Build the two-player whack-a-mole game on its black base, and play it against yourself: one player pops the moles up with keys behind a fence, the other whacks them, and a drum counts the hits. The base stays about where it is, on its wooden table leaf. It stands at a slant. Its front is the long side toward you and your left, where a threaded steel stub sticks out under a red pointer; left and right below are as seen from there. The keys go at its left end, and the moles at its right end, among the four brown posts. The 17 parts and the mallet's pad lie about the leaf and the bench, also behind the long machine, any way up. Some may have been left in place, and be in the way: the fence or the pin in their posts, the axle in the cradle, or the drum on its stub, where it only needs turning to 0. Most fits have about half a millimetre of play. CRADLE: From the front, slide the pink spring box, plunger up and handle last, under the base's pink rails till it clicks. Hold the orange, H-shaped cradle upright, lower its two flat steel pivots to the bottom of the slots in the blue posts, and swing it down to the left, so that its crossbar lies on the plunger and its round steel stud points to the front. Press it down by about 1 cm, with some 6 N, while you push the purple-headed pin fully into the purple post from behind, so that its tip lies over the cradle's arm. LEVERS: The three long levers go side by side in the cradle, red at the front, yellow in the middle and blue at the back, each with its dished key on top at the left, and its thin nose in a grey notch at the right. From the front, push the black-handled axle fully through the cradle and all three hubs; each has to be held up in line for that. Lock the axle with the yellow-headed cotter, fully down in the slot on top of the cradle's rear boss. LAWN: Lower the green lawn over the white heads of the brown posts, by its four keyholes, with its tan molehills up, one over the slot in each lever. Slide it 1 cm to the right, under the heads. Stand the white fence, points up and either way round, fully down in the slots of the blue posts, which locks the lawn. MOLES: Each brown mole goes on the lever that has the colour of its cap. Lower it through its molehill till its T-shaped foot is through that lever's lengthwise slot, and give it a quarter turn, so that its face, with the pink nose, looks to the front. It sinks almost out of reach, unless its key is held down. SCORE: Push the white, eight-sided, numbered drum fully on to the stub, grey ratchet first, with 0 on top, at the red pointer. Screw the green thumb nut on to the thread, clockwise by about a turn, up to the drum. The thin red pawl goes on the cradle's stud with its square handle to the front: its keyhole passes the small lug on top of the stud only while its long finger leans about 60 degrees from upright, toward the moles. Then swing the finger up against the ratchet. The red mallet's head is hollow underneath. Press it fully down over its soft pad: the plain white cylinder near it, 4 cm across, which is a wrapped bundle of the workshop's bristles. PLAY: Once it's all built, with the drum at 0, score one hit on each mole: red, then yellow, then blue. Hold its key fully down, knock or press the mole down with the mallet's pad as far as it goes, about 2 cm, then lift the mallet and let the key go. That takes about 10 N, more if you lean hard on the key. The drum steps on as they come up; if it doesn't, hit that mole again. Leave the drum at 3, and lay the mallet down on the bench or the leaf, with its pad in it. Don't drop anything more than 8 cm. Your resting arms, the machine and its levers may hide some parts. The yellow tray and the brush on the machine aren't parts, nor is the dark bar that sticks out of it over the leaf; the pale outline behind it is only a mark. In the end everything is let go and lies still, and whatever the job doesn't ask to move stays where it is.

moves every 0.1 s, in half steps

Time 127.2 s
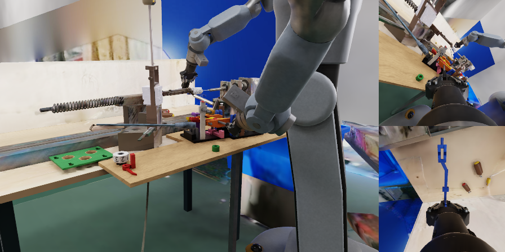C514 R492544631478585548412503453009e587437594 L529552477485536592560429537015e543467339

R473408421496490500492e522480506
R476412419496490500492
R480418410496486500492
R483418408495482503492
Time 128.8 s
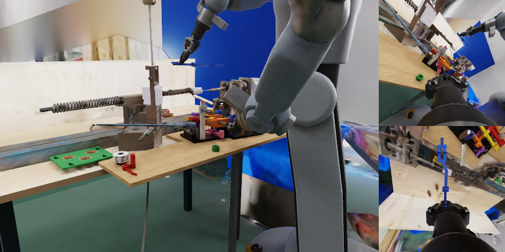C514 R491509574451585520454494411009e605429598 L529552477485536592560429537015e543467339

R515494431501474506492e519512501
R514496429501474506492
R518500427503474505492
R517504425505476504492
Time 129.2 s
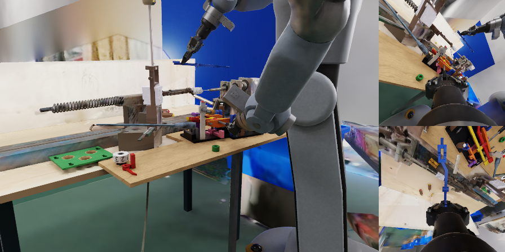C514 R492508562445582513469494405009e608430598 L529552477485536592560429537015e543467339

R520510423506476503492
R517510423506476503492
R513508446504484502492
R509512448504484502492
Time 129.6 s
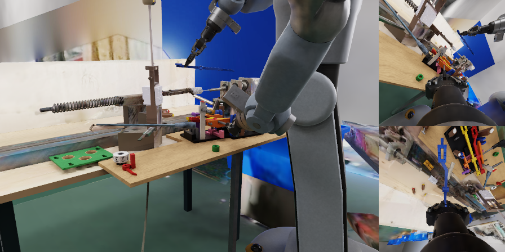C514 R495510549441580508485498401009e606432598 L529552477485536592560429537015e543467339

R511516440506482503492
R516520424505478501492
R512512449503484501492
R510516453504484500492
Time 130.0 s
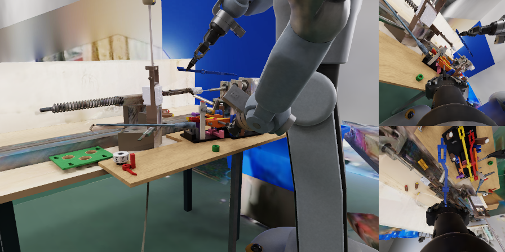C514 R496513538439579503497501400009e601433597 L529552477485536592560429537015e543467339

R511522443507482500492
R515528426507478500492
R511518452503486501492
R512524456502486499492
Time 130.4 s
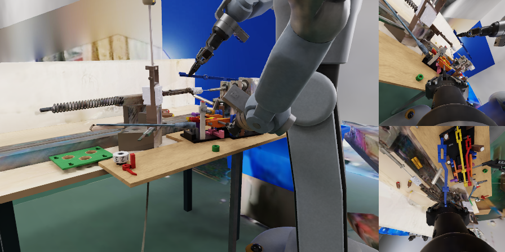C514 R498518527439579499509505401009e594436596 L529552477485536592560429537015e543467339

R509530448504482500492
R513540435503478498492
R510526457502486499492
R509534464501486497492
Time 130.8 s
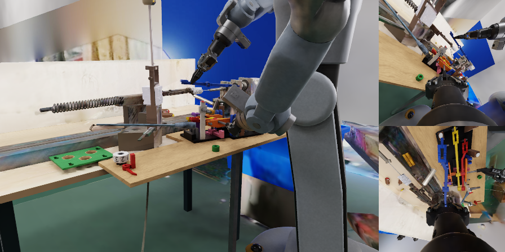C514 R499524516440579492521507403009e588439594 L529552477485536592560429537015e543467339

R508544458499482498492
R512554449498480497492
R506536471501488497492
R502536480499490498492
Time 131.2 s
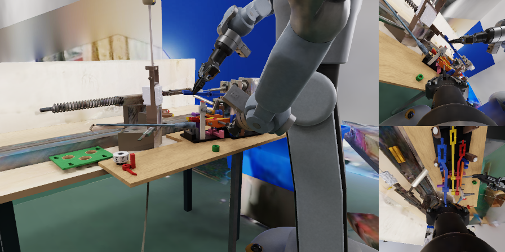C514 R500532508442580485532506406009e584443593 L529552477485536592560429537015e543467339

R502542483497488499492
R507548484496490498492
R503536489497492499492
R502526492
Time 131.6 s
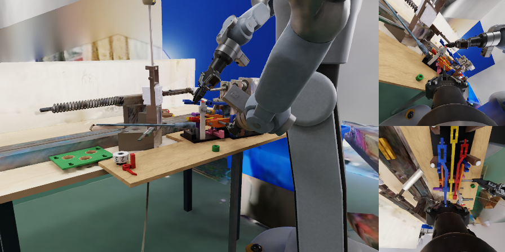C514 R501540505444580479539503408009e582445592 L529552477485536592560429537015e543467339

R500522496499496498492
R500520496
R498518501498498501492
R502516499
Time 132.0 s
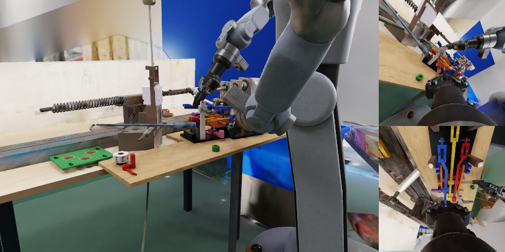C514 R501543503444580476541502409009e581447591 L529552477485536592560429537015e543467339

R501516502499498498492
R500514500
R498514501
R500508500
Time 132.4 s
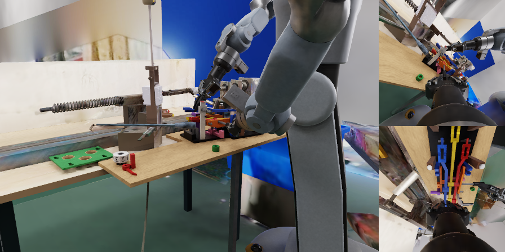C514 R501546503445580476542501409009e581448591 L529552477485536592560429537015e543467339

R499504503
hold
hold
R498506501499498503492
R498514501499496505492
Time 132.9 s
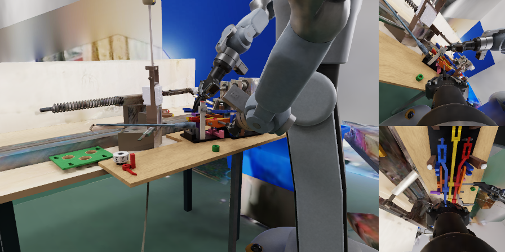C514 R500546502444579474543501410009e581448591 L529552477485536592560429537015e543467339

R502522503
R501520506
R500514504
R501512502
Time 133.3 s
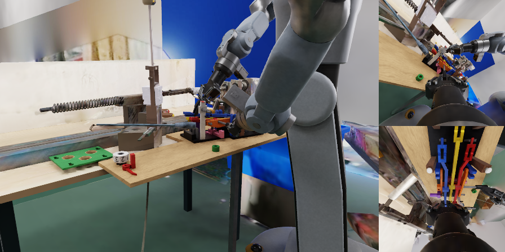C514 R500550503443578474543501410009e581450591 L529552477485536592560429537015e543467339

R500514500
R498516501
R499512503
R499508503
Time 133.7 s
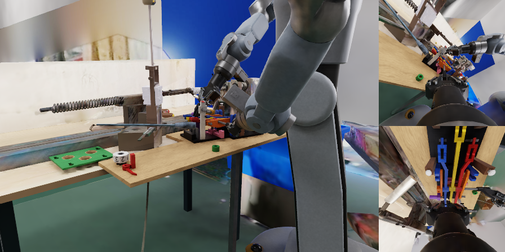C514 R500552503444578474543501410009e581451590 L529552477485536592560429537015e543467339

R499504503
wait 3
L497500506
L494500510
L494500513499498498490
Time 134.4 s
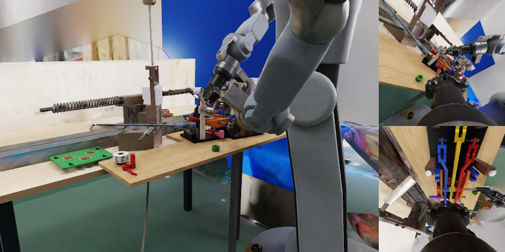C514 R500553503444578474543501410009e581451590 L528552478485536592560429537015e543468340

L494500513
L493500516
L491502517
L489502518
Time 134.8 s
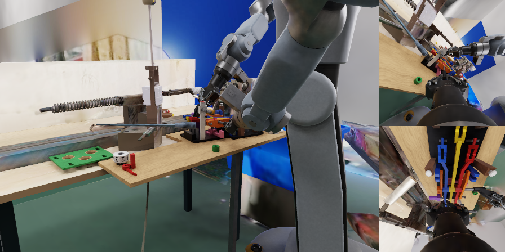C514 R500553503444578474543501410009e581451590 L527552481485536592559429538015e543470341

L489502518
L493500511
L495500507
L494502510
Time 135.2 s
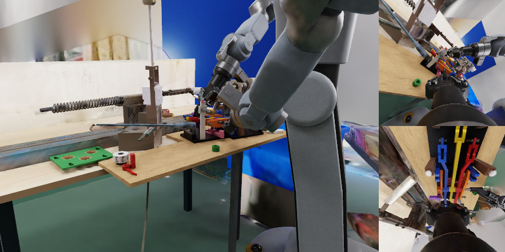C514 R500553503444578474543501410009e581451590 L526552483485536592560429538015e544471342

L493500511
L493500511
L493502511
L492500514
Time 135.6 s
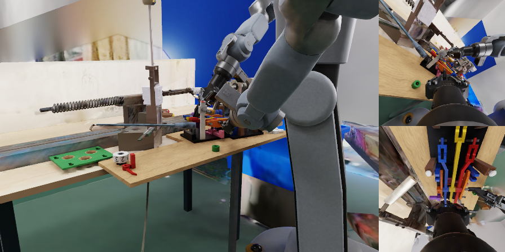C514 R500553503444578474543501410009e581451590 L525552484485537592560429538015e544472342

L493498511
L497498506
L496498505
L496498505
L498498504
L498498504
L498498504
L498498504
L498498504
L498498504
L498498504
L498498504
L498498504
R500500500500500500514 L498498504
R500500500500500500511 L498498504
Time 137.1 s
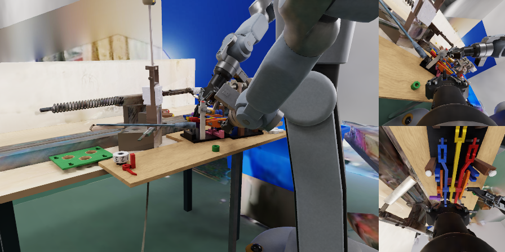C514 R500553503444578474543501410013e581451590 L525552485485537592560429538015e544473343

R500500500500500500509 L498500504
L498500504
L498498504
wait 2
L493500508
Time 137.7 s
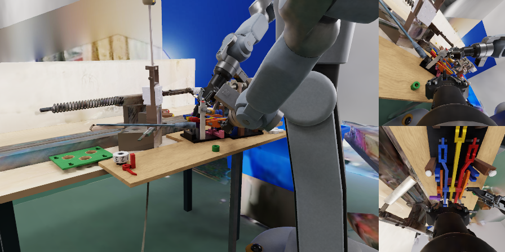C514 R500553503444578474543501410019e581451590 L525552485485537592560429538015e544474343

L490500515
R506490503 L492500514
R512482505 L495500507
R514480504 L496500505
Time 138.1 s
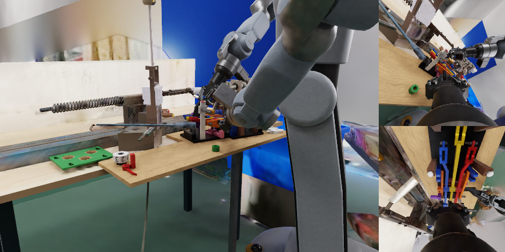C514 R502551504443578474543502410019e582450591 L523552488485536592560429538015e544475344

R513484502 L496500505
R511488503 L498500504
R510490501 L498502504
R510490501 L496500505
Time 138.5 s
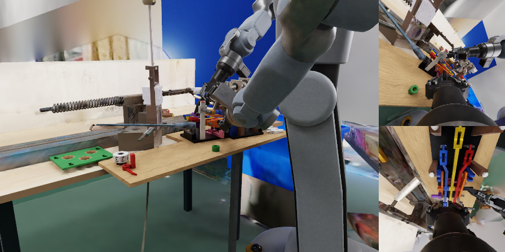C514 R503548505443578474543502410019e585448592 L523552488485537592560429538015e544476344

R511488503 L497500506
R510492501 L496500505
R508496498 L496500505
R506500494 L498500504
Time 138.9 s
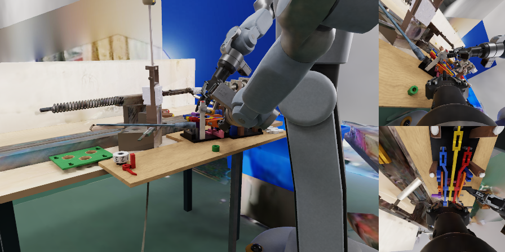C514 R504547506443578475543502410019e586447593 L523552489485537592560429538015e544476344

R504500495
R504502495
R504502495
R502500496
R502500496
R502502496
R502502496
R504500495
R504500495
R502502496
R502502496
R502500496 L497500502500500500515
R502500496 L497500502500500500515
R502500496 L498500501501500502512
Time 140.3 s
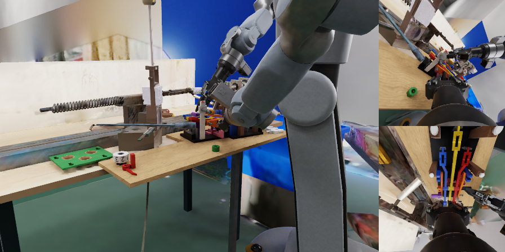C514 R504547506443578475543502410019e586447593 L523552489485536592560429538026e544476344

R502502496 L501504497
R502502496 L501504497
R502500496 L500506496
R503500498 L500506496
R503500498 L500506496
R502502496 L501506495
R502502496 L502500480
R502502496 L503494470
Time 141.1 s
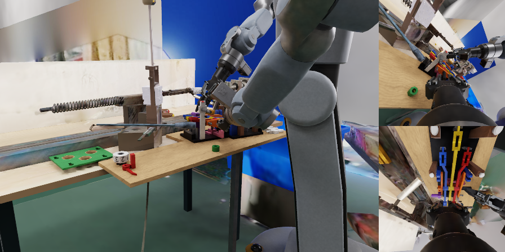C514 R504547506443578475543502410019e586447593 L523551487485536592560429537028e544475344

R502500496 L504494467
R502500496 L503494482
L503496485
R503502498 L503494485
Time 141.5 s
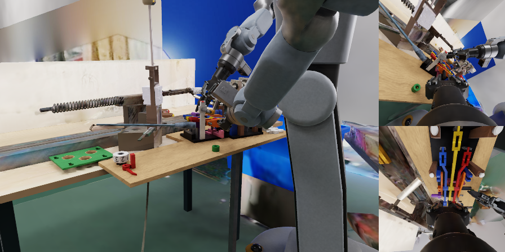C514 R504547506443578475543502410019e586447593 L523550484485536592560429537028e543471342

L503496482
L503496485
L503496485
L502496483
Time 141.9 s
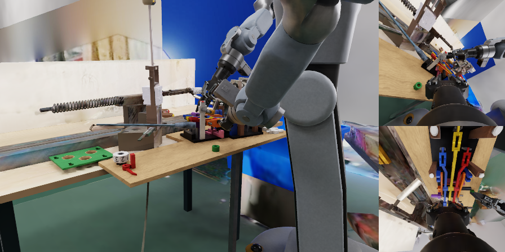C514 R504547506443578474543502410019e586447593 L524549481485536592560429537028e542468340

L501498486
L500500493
hold
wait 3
R496474509502510499500 L485488474498494497500
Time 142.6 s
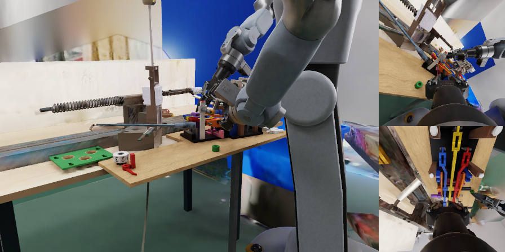C514 R505547506444579475542502409019e586447593 L523548479484536592559429538028e541465339

R492448521504520500500 L471476450496490493500
R488442519504516502500 L477478456495494496500
R481448527501516502500 L476482459495494499500
R471450542501522502500 L466482450495492499500
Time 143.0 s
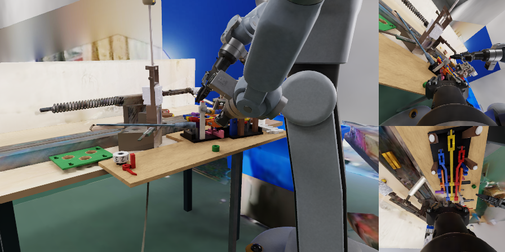C514 R503537511442580484530503405019e588444594 L517544469479540589554429544028e535453337

R464444549502526503500 L461482444492492498500
R477462532501516502500 L475488466495494499500
R474468534499514503509e516500504 L473488469491496501530
R466466550497520499509e519500505 L461488458485496502530
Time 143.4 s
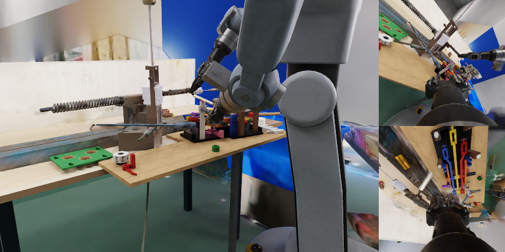C514 R499530518440579491517502402023e590443594 L510542460475546585552432552044e528440337

R459460561497524499507 L448484451482498506521
R470472543499518503500 L471490470490498503506
R469476546499518503500 L466488474489500504500
R468478556497520499500 L453486467482502506500
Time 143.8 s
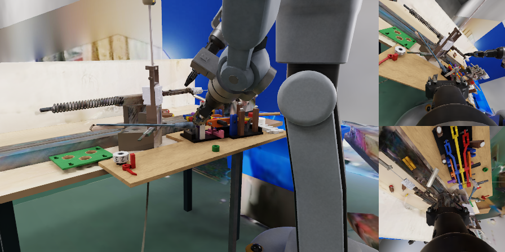C514 R494525526440580497504500400027e592442595 L501539453473553580553439559057e520426341

R456470572499524498500 L438480465480506509500
R469478550500518500500 L461484481490504506500
R468486549502516499500 L458486487490506506500e474452527
R469492558500522496500 L444486484484510505500e474442531
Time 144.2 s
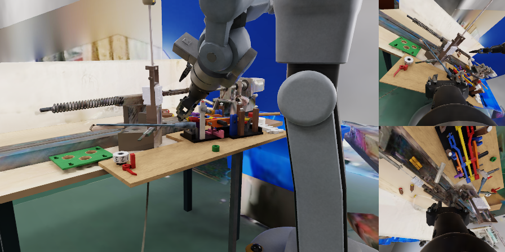C514 R489522536442581505491499400027e591440595 L491536448474560575558447562057e514413346

R457486574501526497500 L432482482481514507500
R471490549502516499500 L451490487490508506500
R474500550502516496500e489510497 L447494492489510504500
R473508557503520494500e481514495 L439498487485514502500
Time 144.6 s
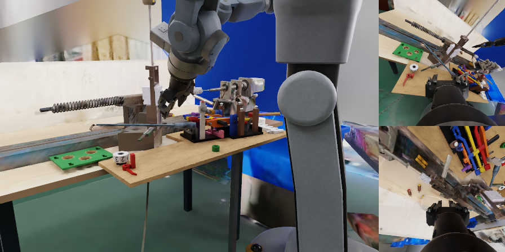C514 R485522546446583513478501403027e589440595 L481534446479567571564455562057e511406350

R467512570505524493500 L416490487482516506500
R477508548502516496500 L442496488489510504500
R476514546503516498500 L442502492488508503500
R475526556506520494500 L440512489484512500500
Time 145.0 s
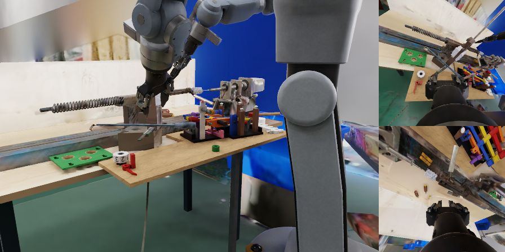C514 R480525556451584522466504406027e585442593 L470534445484574566571462560057e509404353

R473534564507524492500 L418506490481514504500
R482522545504516495500 L445506488488506503500
R481528543503514498500 L446510495487504501500
R478536550503518498500 L442522492481506499500
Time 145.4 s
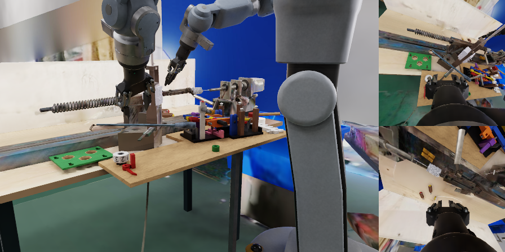C514 R476530564456585530455508411027e579444591 L458535444488580558574469559057e503404358

R474546559504522495500 L421518495479510503500
R483530542504514495500e481524488 L448516494485506502500
R481530539502514499500e483528487 L446520495485502502500e468506537
R472538544500516500500 L441530495479500500500e460508551
